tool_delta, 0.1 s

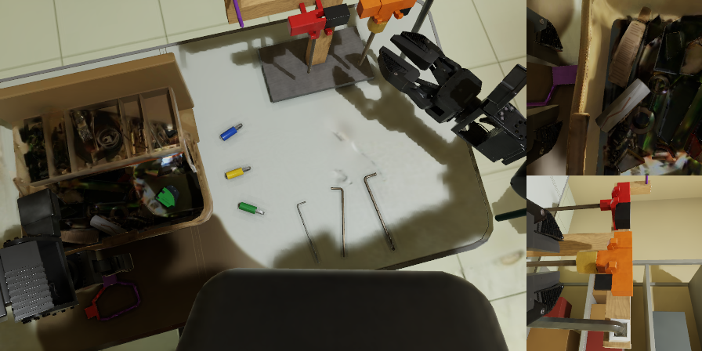R 230 637 388, -72 -1 70, 70 1 72, 22. L -292 758 -3, 1 100 3, 94 -2 34, 46. Camera 780, 0 97 23, 100 0 0

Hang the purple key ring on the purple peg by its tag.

R500500500500500500501 L504497500500500498501
